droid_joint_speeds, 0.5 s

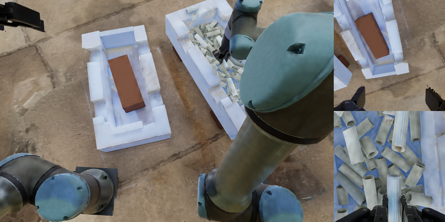R joints 84 -64 109 -136 -91 -30, 575 -214 176, 0 0 -100, -41 91 0, 19. L joints 72 -127 112 -103 -82 -15, 370 346 587, 47 1 -88, -2 100 0, 87. Camera 75 0 925, 31 3 -95, 5 -100 -2

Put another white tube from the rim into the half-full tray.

[0.00, 0.00, 0.00, 0.01, 0.00, 0.00, 0.54, 0.00, 0.00, 0.00, 0.00, 0.00, 0.00, 0.00]
